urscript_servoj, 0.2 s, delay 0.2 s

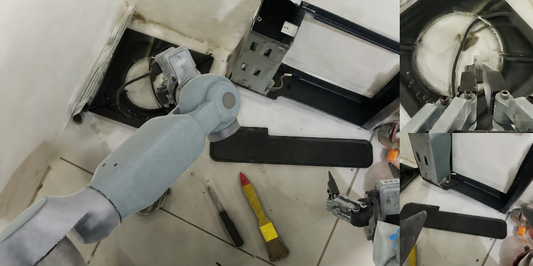R joints -113 74 28 123 11 -15 3, 311 -220 236, 82 9 -57, 12 -99 3, 101. L joints 35 -82 25 -58 -81 5 -64, 544 106 51, 46 27 -85, 50 -87 -1, 8. Camera 107 50 1188, 27 -1 -96, -2 -100 0
servoj([-1.9767, 1.2843, 0.4956, 2.1518, 0.1877, -0.2583, 0.0609]) # right
rq_move(0) # right
servoj([0.6123, -1.4323, 0.4366, -1.0195, -1.4114, 0.0899, -1.1171]) # left
rq_move(234) # left

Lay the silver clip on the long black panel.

servoj([0.6685, -1.4085, 0.5298, -1.1622, -1.4166, 0.0561, -1.1737]) # left
rq_move(255) # left
